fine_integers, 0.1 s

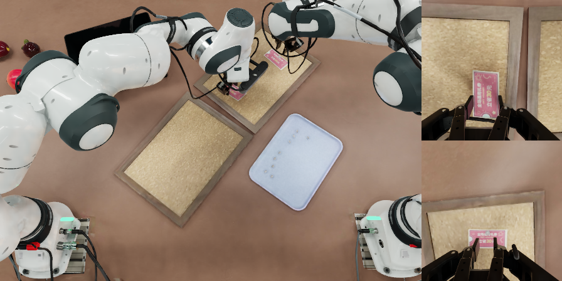R 618 -237 61, 0 0 -100, -72 -69 0, 29. L 467 -46 45, -1 2 -100, -76 65 2, 47. Camera -91 12 1038, 34 1 -94, 0 -100 -1
61785,-23738,6072,28886,-12290,49,2898,46671,-4639,4521,13126,-28493,-380,4727

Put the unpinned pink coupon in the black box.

61792,-23731,6092,28881,-12279,63,2881,48557,1433,10242,13184,-28471,-122,702
